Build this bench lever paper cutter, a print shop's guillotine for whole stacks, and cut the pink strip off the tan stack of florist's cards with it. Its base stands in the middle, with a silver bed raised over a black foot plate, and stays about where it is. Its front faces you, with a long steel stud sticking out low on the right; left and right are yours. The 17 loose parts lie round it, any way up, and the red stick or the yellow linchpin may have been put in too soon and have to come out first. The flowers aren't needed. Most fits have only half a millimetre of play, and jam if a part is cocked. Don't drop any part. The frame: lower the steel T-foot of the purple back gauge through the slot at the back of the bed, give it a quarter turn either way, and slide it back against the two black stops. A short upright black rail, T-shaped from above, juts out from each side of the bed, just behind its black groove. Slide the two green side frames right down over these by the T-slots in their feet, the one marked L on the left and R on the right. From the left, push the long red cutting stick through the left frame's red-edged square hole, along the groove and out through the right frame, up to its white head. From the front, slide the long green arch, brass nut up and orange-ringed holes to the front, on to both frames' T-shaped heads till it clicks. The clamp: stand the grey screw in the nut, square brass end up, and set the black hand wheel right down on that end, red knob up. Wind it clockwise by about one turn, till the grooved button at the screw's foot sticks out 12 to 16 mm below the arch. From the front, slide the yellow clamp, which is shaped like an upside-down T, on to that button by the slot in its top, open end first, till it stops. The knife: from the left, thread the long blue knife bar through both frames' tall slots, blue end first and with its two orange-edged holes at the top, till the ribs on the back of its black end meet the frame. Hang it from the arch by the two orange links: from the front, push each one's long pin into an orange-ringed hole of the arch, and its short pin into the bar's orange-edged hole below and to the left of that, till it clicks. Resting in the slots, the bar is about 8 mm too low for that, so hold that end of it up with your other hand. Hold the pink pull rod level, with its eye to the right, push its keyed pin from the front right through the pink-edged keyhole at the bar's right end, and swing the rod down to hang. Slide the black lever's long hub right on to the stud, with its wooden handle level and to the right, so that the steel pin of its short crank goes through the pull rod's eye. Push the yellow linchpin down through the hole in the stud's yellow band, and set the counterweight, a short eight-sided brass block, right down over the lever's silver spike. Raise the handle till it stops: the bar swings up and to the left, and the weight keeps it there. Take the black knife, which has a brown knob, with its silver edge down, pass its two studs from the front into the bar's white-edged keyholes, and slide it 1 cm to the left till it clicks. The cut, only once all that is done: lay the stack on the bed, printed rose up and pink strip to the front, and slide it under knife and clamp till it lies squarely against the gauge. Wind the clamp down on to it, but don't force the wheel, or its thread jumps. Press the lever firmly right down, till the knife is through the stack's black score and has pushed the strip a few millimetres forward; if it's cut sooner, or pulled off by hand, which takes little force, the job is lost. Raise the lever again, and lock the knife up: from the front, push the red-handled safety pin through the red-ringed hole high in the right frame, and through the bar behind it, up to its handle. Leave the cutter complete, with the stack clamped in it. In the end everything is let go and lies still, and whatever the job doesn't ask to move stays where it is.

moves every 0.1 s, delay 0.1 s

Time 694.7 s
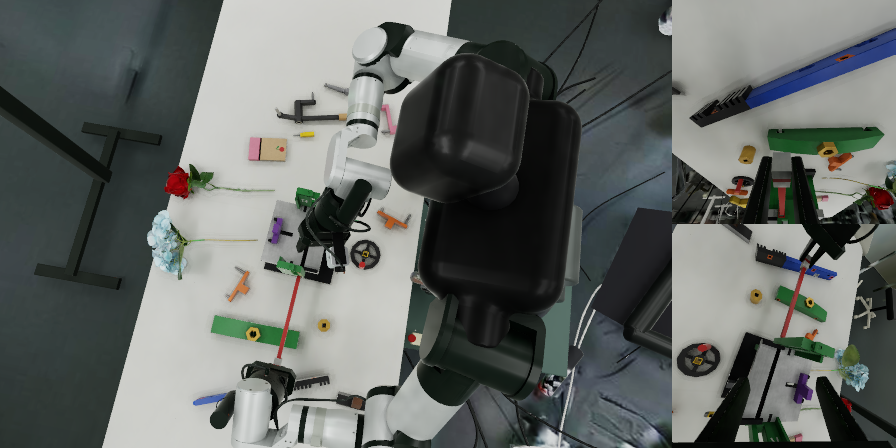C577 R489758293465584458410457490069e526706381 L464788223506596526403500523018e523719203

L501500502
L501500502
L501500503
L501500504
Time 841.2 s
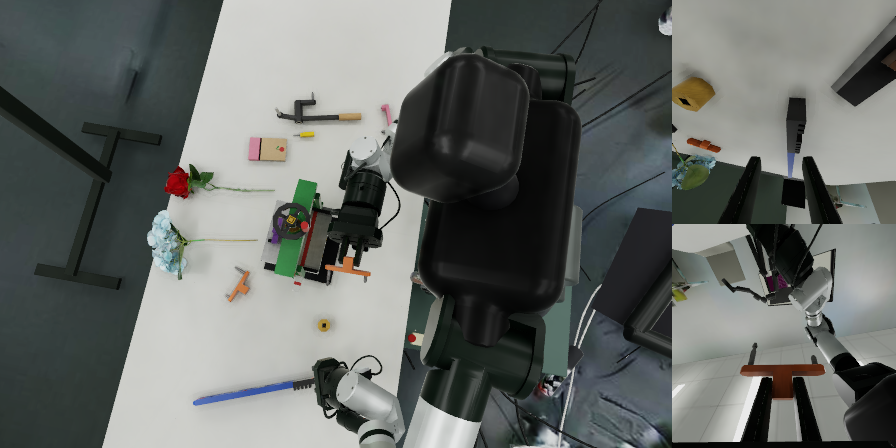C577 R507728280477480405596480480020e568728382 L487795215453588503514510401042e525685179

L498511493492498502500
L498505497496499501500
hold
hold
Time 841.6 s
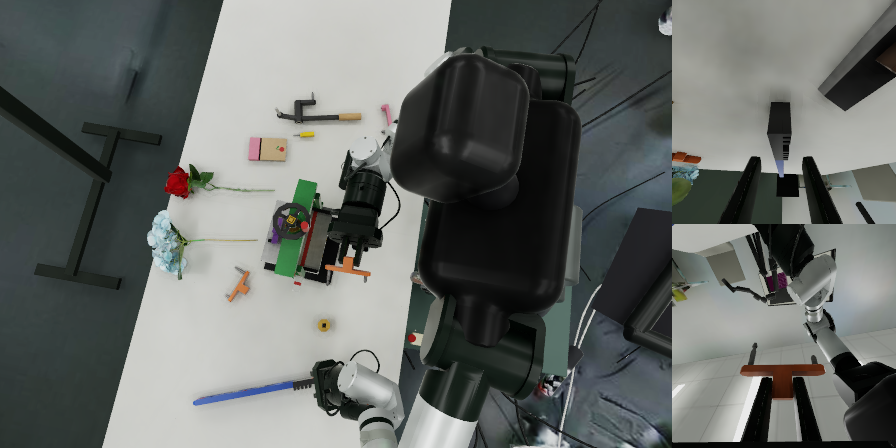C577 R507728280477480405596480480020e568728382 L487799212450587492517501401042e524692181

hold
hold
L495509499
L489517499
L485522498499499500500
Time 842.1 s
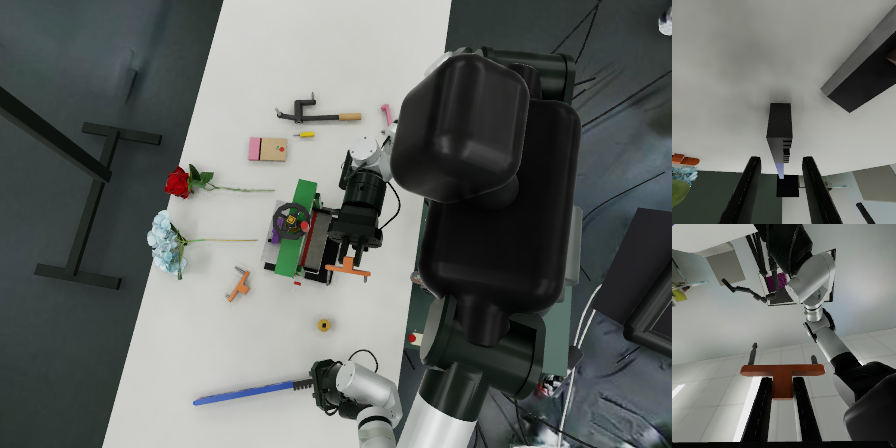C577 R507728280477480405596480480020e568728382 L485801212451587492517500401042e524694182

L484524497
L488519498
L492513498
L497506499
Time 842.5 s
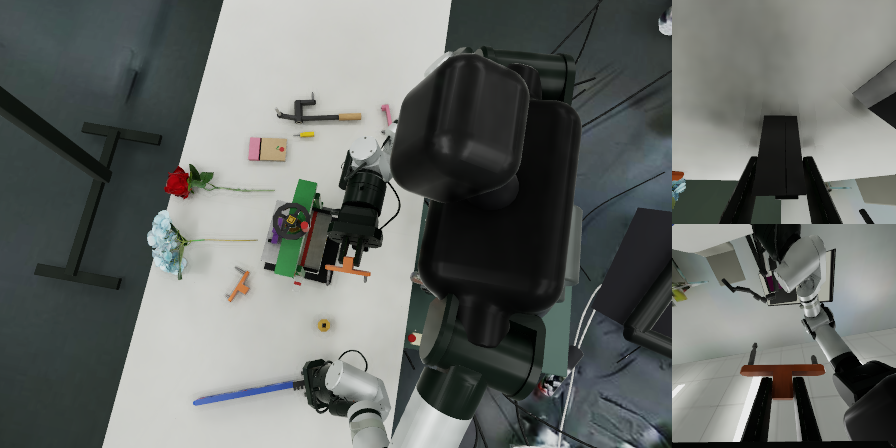C577 R507728280477480405596480480020e568728382 L480809211451586491517500402042e523700186

hold
L500500500500500500460
L500500500500500500460
L500500500500500500472
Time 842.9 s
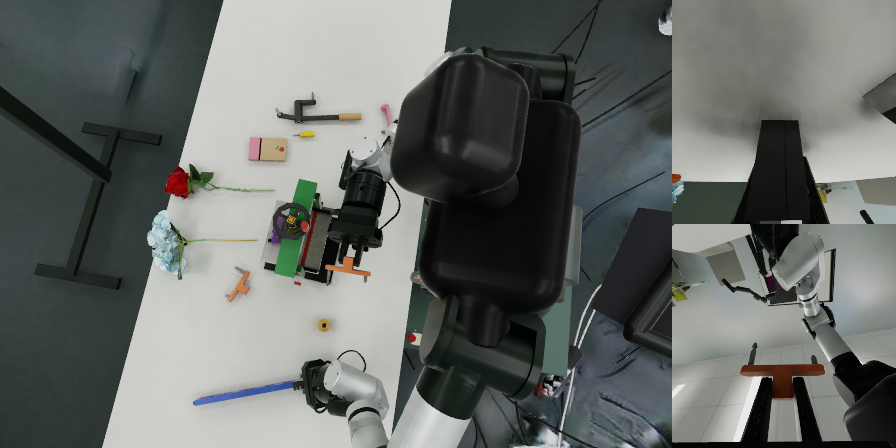C577 R507728280477480405596480480020e568728382 L479810211451586491517499402025e523701187

L500500500500500500479
L500500500500500500479
L500500500500500500479
L500493500
L501485500
L501475499
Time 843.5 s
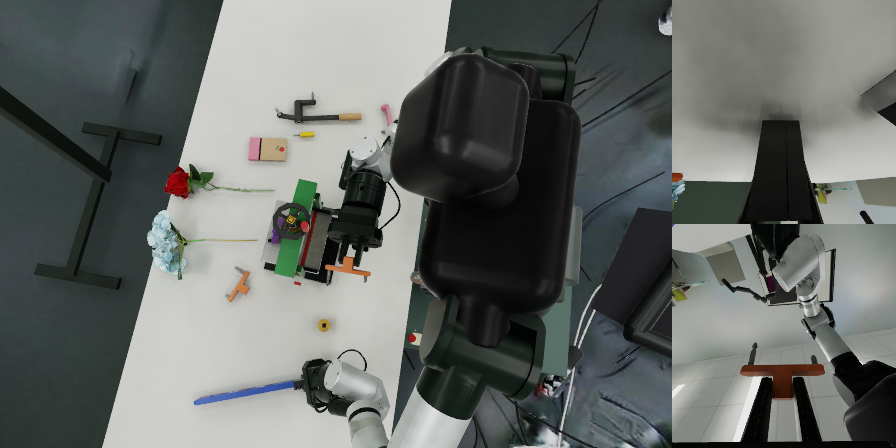C577 R507728280477480405596480480020e568728382 L480809211451587491518500402022e523700186

L503469500
L503474500
L502482500
L501491499
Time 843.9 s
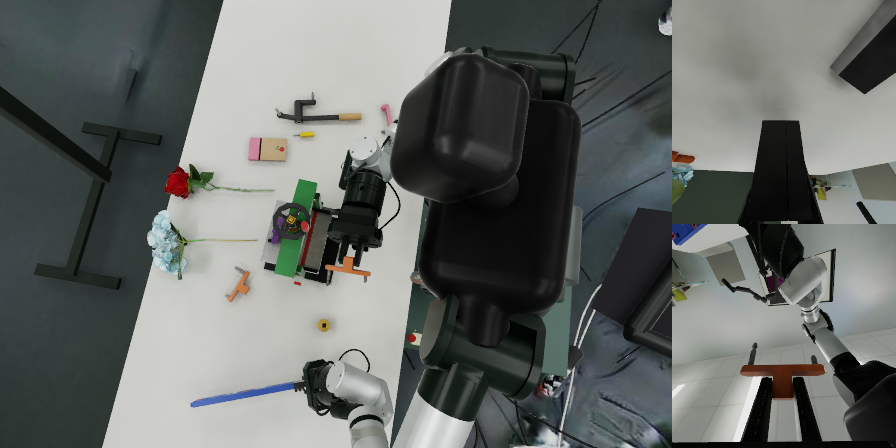C577 R507728280477480405596480480020e568728382 L481799212451587491517500402022e522692182

L499496499
L499499498
L499499498
L499499498
L499499498
L498498498
L498499499
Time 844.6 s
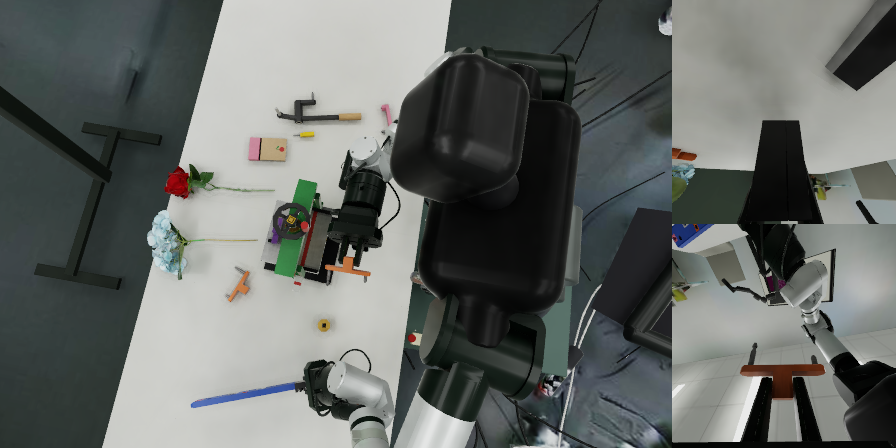C577 R507728280477480405596480480020e569728382 L482798211451587491517500402022e522691182

hold
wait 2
R499504501498501496490 L497497500500505500490
R499507503497502493490 L495494499500509500490
R498513506494505485490 L491488496499517499490
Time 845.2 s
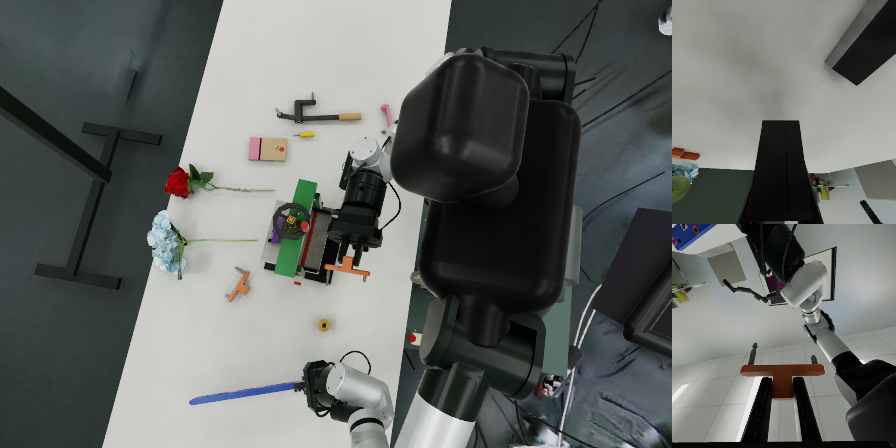C577 R507729280475480405595477480020e570729381 L481797211450587493513500401022e522689181

R497518509492507480490 L489485496498523498490
R497523510491508476490 L486481494497527499490
R496524511490508474490 L486481493498529499490
R497525511490509473490 L485481492497529499490
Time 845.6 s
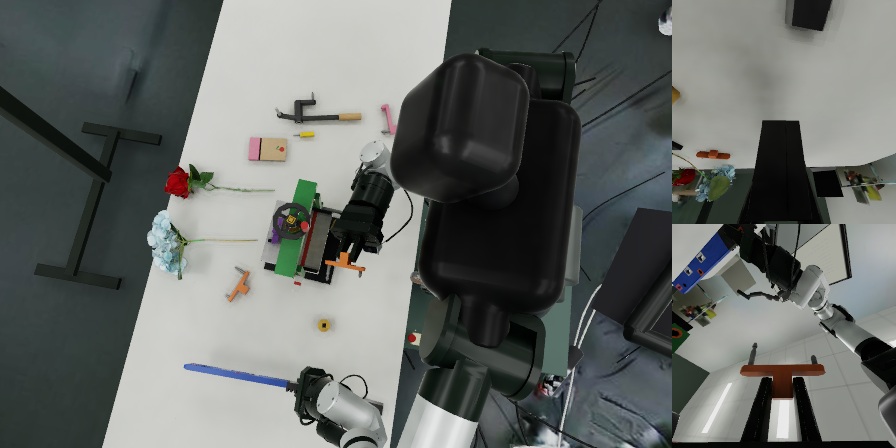C577 R506736284460479411582448476020e578730378 L476791211453588509478498402022e520679179

R497525512490509473490 L485480492497529498490
R497525512490509473490 L484480493498529498490
R496525512490509474490 L483480491497529499490
R497525511490509474490 L484480492497529499490
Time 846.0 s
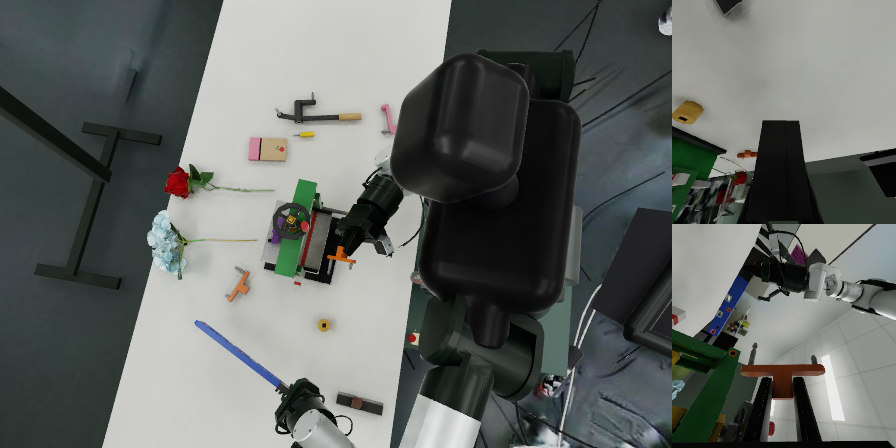C577 R504746289442485420552418477020e587730375 L471783208463590525438497421022e518669179

R497525511490509474490 L484480493497529499490
R497524511490508474490 L484480492497529499490
R497523511490508474490 L484480492498528498490
R498522511491508475490e513498493 L483480493498528499490
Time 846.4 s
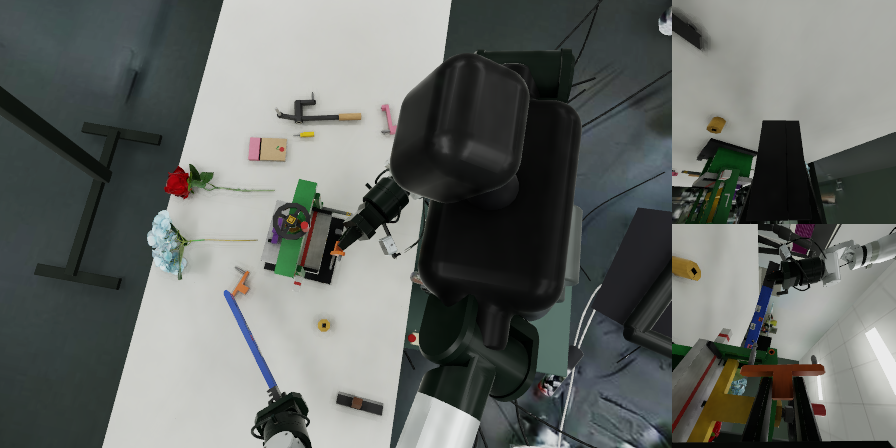C577 R502756294429499430514402487020e593730373 L466775206479591535411497455022e515665181

R499523510491508476490e512498494 L482480495498529499490
R497518509493508481490 L484481496498528499490
R498514507494506484490 L483481496498527499490
R499509504495503489490 L486484497499523499490
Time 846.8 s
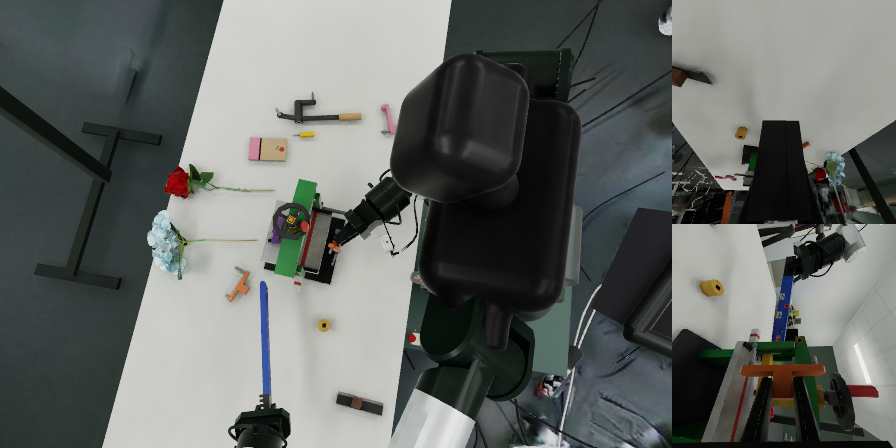C577 R501765298424515437481402499020e596729371 L461768203497593537400499496022e510667184

R501507502497502493490 L486486498500519500490
R500503501499501497490 L491490498499513499490
L493493500499508500490
L497497501500504500490
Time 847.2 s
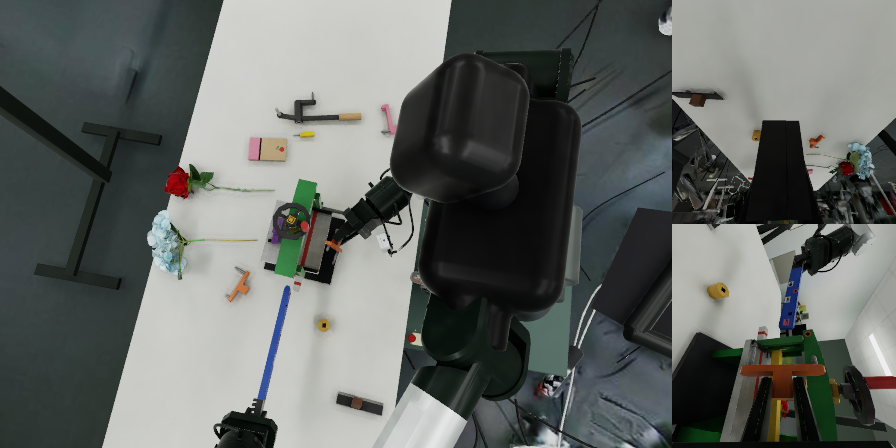C577 R501767299424520439473404503020e596729372 L456763201507594534402500521022e506670187

hold
hold
hold
hold
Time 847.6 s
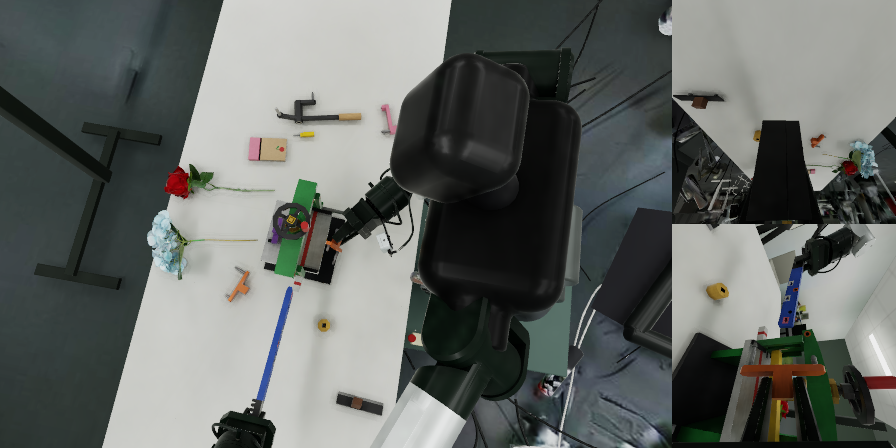C577 R501767299424520439473404503020e596729372 L456762201508594534403500523022e505670188

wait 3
L501501504
L502502508
L502503509
L502503507
L502503504
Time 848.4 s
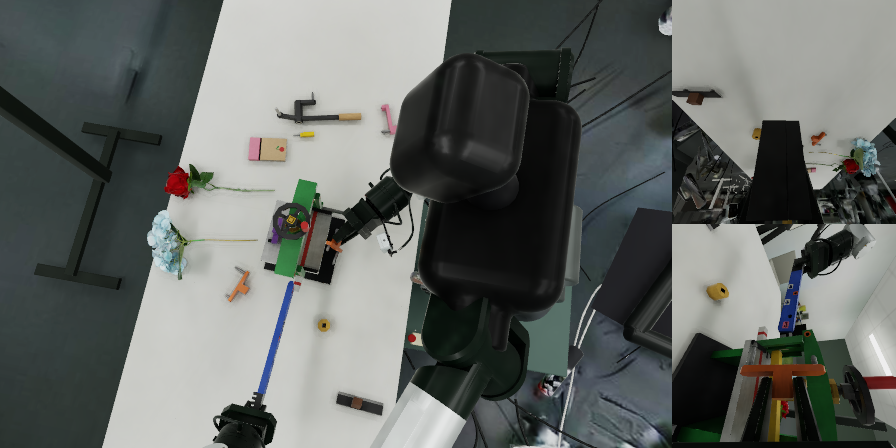C577 R501767299424520439473404503020e596729372 L456763205508593535403500523022e505670188

L502502504501500500490
L503503506
L504504508
L504504507
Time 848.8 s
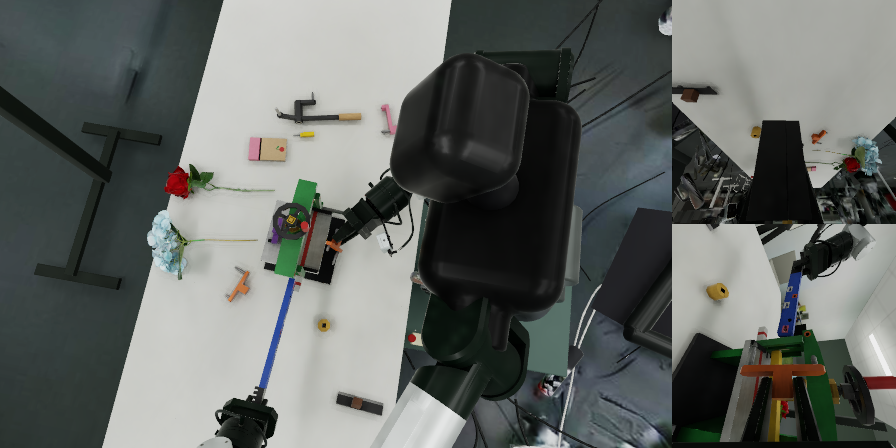C577 R501767299424520439473404503020e596729372 L457764208508593536403499523022e505670188

L503503503
L503503504
L503503506
L503504507500500499490
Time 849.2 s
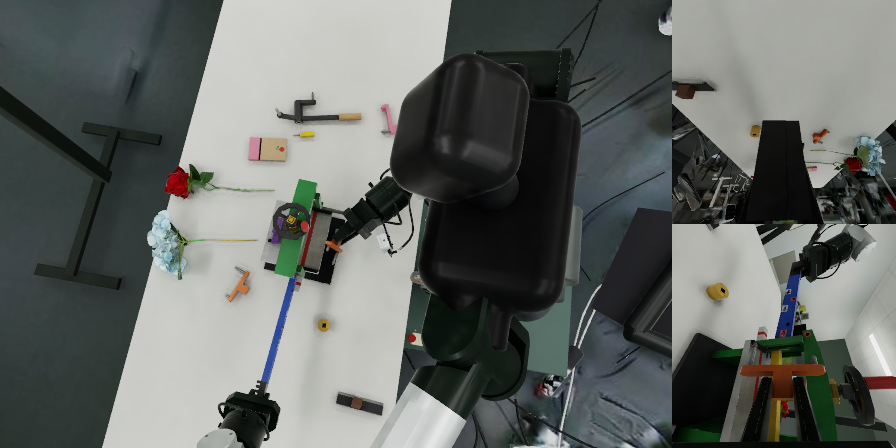C577 R501767299424520439473404503020e596729372 L458765211508593536403500523022e505670188

L502504507
L502503505
L503503506
L503504507
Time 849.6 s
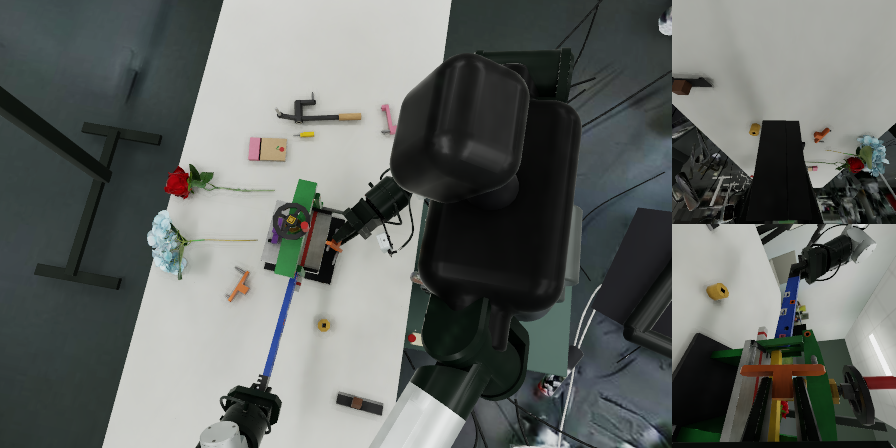C577 R501767299424520439473404503020e596729372 L459766214509593536403500523022e505671188

L503504508
L503504508501500499490
L502503506
L503503506
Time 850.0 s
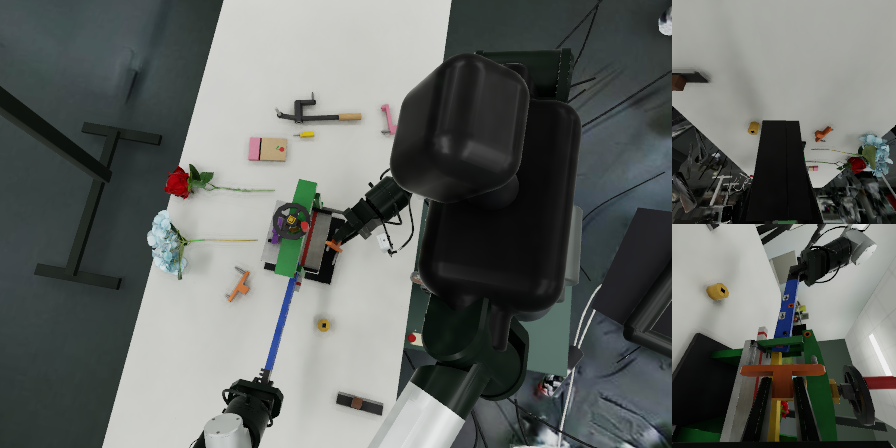C577 R501767299424520439473404503020e596729372 L459767217509592537403500523022e504671188

L503504507
L503504509501500500490
L503504509
L504504509501500499490
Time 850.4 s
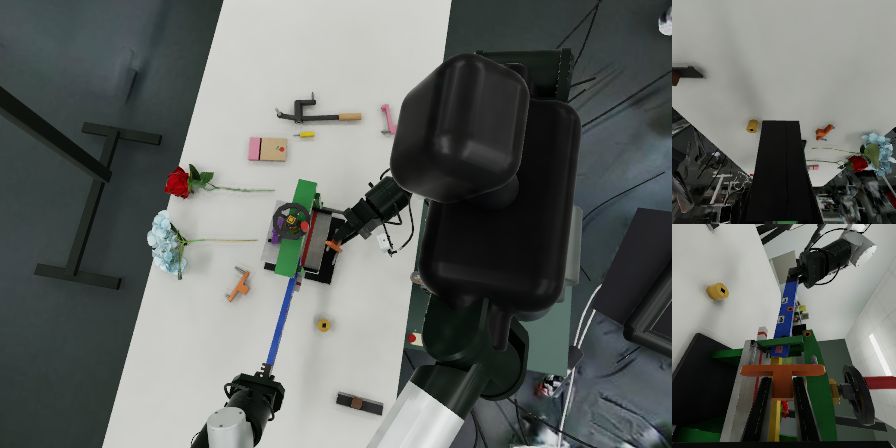C577 R501767299424520439473404503020e596729372 L460768220509592538403500523022e504671189

L503504506
L503504506501499500490
L503504507
L504505508501500499490
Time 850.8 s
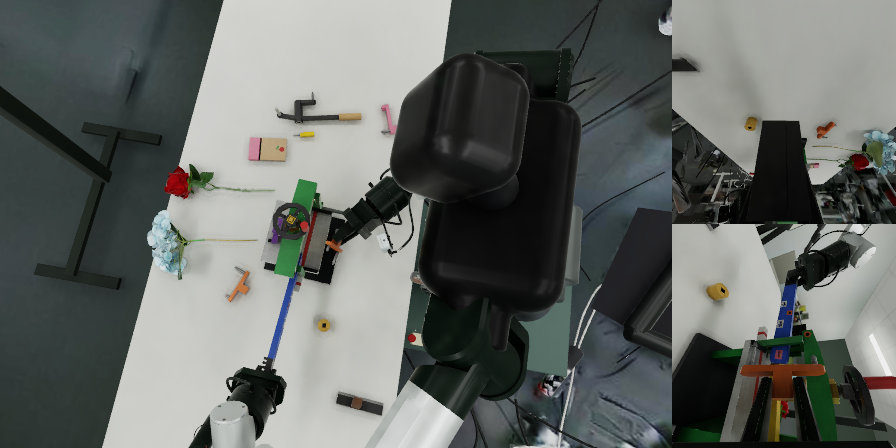C577 R501767299424520439473404503020e596729372 L461770223509592539403500523022e504672189

L503505508
L503505509501500499490
L503503506
L503503506
